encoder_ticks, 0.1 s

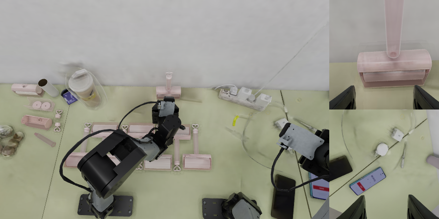R joints -40 65 88 -86 0 -100, 168 -371 314, 36 -30 -88, 78 -42 46, 43. L joints -42 112 41 49 -41 -13, 401 19 79, 95 3 -30, 2 -100 -4, 60. Camera 57 11 811, 39 1 -92, 3 -100 0
1596,2783,3051,1073,2050,905,43,1573,3323,2510,2600,1579,1897,60

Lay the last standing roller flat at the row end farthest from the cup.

1596,2783,3051,1073,2050,905,44,1561,3350,2535,2695,1546,1931,60
